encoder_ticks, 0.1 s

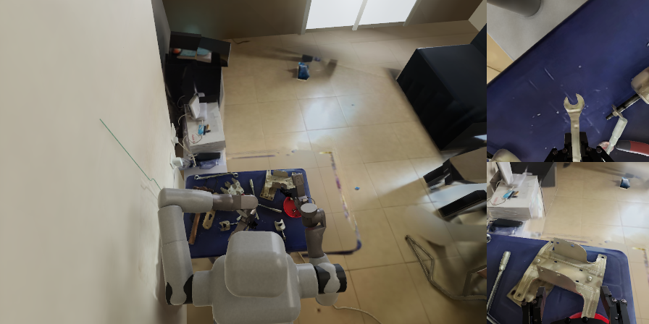R joints -7 14 1 -125 7 61 7, 468 -229 149, 80 13 -58, 16 -99 0, 70. L joints -96 11 118 -98 19 -36 -55, 303 -7 66, -2 0 -100, 57 82 -1, 9. Camera -83 26 1348, 51 -2 -86, -6 -100 -2
1963,2204,2062,625,2127,2742,2127,70,954,2173,3392,938,2260,1637,1424,9

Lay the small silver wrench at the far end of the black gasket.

1963,2204,2062,625,2127,2742,2127,70,899,2236,3362,924,2161,1683,1365,0
